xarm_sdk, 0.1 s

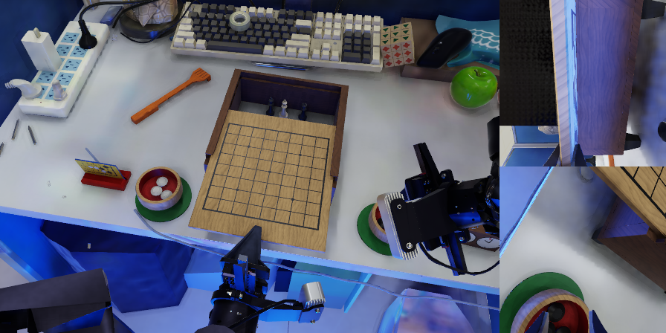R 386 -189 84, 23 58 -78, 78 38 51, 25. L 323 -4 93, 99 -12 -1, -1 0 -100, 6. Camera 75 -28 605, 57 8 -82, 13 -99 0
right.set_servo_cartesian([385.8, -189.4, 84.0, 147.2, -21.1, 129.2])
right.set_gripper_position(240)
left.set_servo_cartesian([322.9, -3.6, 93.1, -90.6, -0.2, -96.9])
left.set_gripper_position(58)

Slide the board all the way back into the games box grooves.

right.set_servo_cartesian([390.0, -194.8, 77.9, 158.4, -21.5, 118.5])
right.set_gripper_position(253)
left.set_servo_cartesian([322.5, -0.1, 94.1, -90.5, -0.2, -95.5])
left.set_gripper_position(0)
